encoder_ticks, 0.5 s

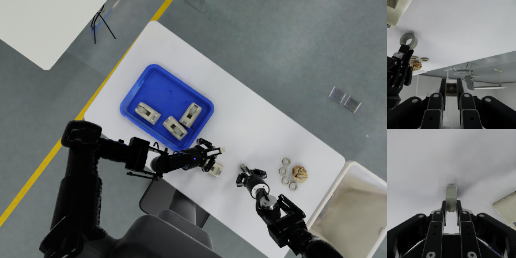R joints 69 -10 -50 73 105 1 9, 310 -133 49, 21 27 -94, -79 61 0, 18. L joints -36 23 2 -95 124 3 27, 310 33 149, 58 -58 -57, 71 71 0, 17. Camera 306 148 1003, 3 2 -100, 56 -83 0
2832,1937,1475,2882,3245,2057,2148,18,1643,2315,2075,970,3459,2082,2353,17

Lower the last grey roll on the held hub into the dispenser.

2861,1919,1477,2930,3249,2054,2164,0,1643,2315,2075,970,3459,2082,2353,13
